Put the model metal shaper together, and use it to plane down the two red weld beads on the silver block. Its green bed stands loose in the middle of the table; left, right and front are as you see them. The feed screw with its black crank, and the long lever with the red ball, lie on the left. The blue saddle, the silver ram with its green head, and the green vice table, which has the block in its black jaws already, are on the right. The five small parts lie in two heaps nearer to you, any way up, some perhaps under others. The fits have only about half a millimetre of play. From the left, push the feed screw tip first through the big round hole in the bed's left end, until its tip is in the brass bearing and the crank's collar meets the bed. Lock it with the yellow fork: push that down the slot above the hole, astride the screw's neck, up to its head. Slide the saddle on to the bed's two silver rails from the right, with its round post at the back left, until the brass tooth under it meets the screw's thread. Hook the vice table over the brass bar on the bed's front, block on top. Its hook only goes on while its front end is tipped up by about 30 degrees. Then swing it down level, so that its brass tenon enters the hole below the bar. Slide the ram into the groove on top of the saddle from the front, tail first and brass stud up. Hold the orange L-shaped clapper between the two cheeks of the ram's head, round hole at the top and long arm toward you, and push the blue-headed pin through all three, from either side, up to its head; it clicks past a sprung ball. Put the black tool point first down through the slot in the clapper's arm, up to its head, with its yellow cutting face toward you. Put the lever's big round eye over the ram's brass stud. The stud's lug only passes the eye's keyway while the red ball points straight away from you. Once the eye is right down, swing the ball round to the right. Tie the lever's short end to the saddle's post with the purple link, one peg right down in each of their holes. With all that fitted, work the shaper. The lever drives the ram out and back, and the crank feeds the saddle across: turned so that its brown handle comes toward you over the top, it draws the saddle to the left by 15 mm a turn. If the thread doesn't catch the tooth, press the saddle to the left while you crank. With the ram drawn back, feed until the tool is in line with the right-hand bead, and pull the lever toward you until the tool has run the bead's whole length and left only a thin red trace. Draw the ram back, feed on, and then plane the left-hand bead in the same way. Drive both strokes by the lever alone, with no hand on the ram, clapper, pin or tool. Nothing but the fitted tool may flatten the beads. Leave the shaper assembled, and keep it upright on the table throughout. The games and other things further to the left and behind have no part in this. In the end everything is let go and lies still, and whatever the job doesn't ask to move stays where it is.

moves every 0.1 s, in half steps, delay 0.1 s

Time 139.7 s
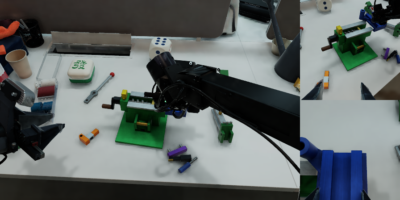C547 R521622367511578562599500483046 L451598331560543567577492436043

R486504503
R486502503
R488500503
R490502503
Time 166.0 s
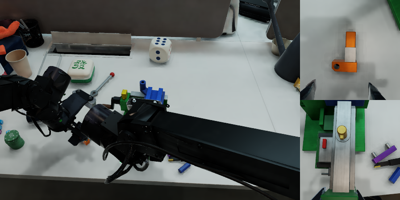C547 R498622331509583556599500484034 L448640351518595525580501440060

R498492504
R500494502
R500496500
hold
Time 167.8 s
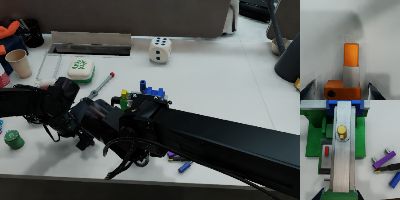C547 R498620333508581558599502484034 L450651354518595524580500440053

R498504508 L500504500500500500460
R496504508 L500504500500500500465
R498504508 L500504500500500498465
R500506508 L500504500500500498465
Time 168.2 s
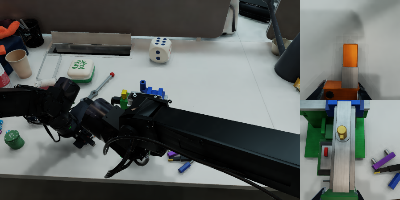C547 R498620334509581558599501484034 L450651354518595524580500440036

R499504510 L500504498
R499504514 L500504498
R499504514
R499502512 L500504498
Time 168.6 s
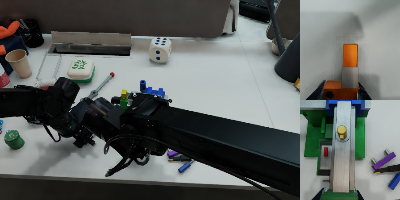C547 R498620334508582557599501484034 L450651354518595525580500440036

R496502504 L500504496
R496502502 L500502496
R496502502 L500502496
R498502504 L500502496
L500502496
L500502496
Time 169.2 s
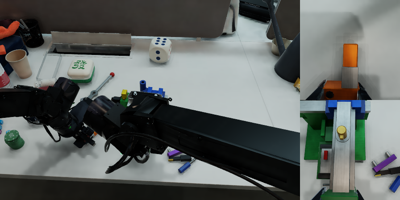C547 R498620335509581558599501484034 L450652354518595525580500440036

L500502498
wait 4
R500502500502498500490
R502504504504498500490
R505504518
R506500530
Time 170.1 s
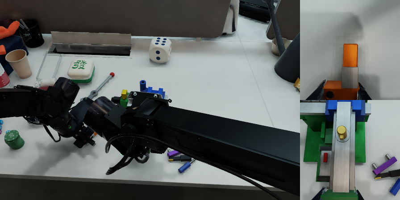C547 R498621337509580559599501484034 L450652354519595525580500440036

R506500540
R506500544
R506500544
R504500544
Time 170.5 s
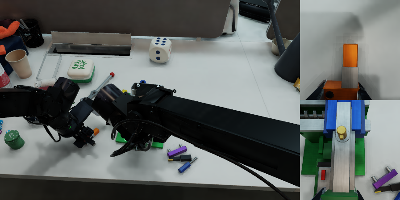C547 R500621344509580559599501484034 L450652354519595525580500440036

R504500544
R504500544
R504500542
R502502536
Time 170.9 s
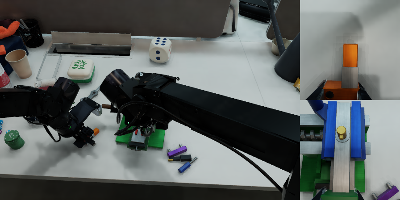C547 R502621353509580559599501484034 L450652354519595525580500440036

R499502526
R499500520
R499500516
R499500514
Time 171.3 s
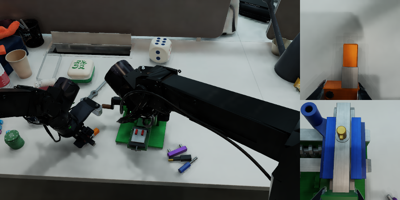C547 R503621359509580559599500484034 L450652354519595525580500440036

R497500512
R497500512
R499500512
R498500506
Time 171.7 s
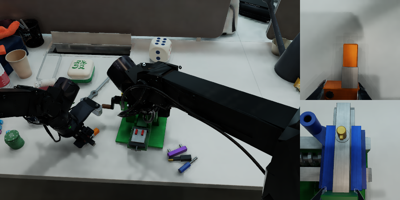C547 R503621361509580559599500484034 L450652354519595525580500440036

R496498504496498502490
R496498504
R496500504
R496500504
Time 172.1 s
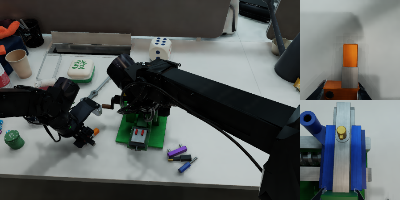C547 R503620361510581558599500484034 L450652354519595525580500440036

R496500504
R496500504
R496500504
R496500504
R496500504
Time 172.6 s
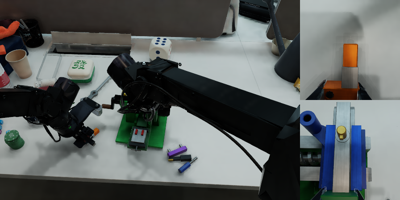C547 R503620361509581557599500484034 L450652354519595525580500440036

R496498504
R496500504
R496500504
R496500504
R496500504
R496500504502498502514
R496500504502498502514
R496500504502500502512
R501508488
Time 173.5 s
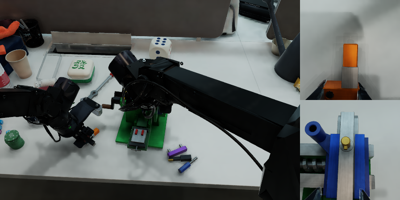C547 R502619364507580560599503485046 L450652354519595525580500440036

R503508486494500496500
R503506490
R502504494
R500502496 L500478498
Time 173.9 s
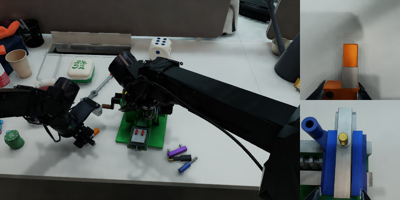C547 R503620363508581559599501485046 L450652354519595525580500440036

L500456498
R499482482 L508436504514510499490
R498462468 L519422517532518496490
R512438463 L537422520552534495490
